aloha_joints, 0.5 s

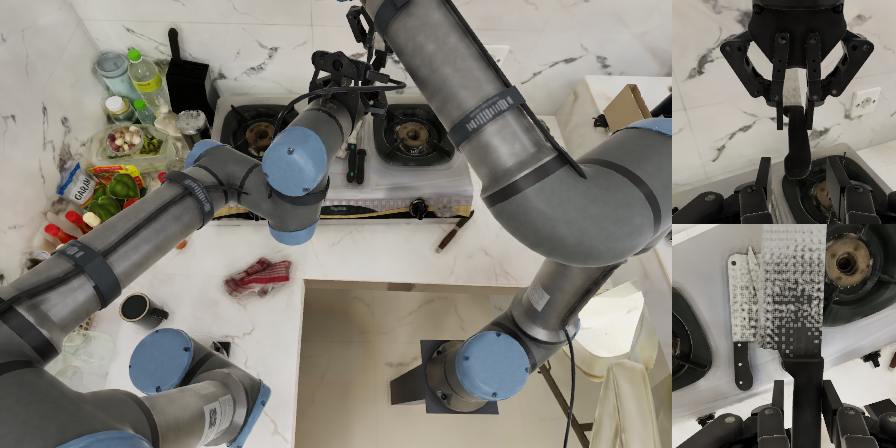R joints -56 -104 -59 -106 90 53, 554 -88 430, 0 0 -100, -34 -94 0, 26. L joints -118 -79 -121 0 98 -4, 456 -51 454, 88 -32 -35, -34 -94 0, 39. Camera -87 -3 941, 46 -1 -89, 1 -100 2
[-2.062, -1.381, -2.110, -0.008, 1.706, -0.066, 0.45, -0.976, -1.819, -1.031, -1.856, 1.578, 0.923, 0.30]

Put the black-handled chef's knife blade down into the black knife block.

[-2.060, -1.430, -2.104, 0.039, 1.704, -0.065, 0.45, -0.975, -1.821, -1.030, -1.857, 1.577, 0.923, 0.00]
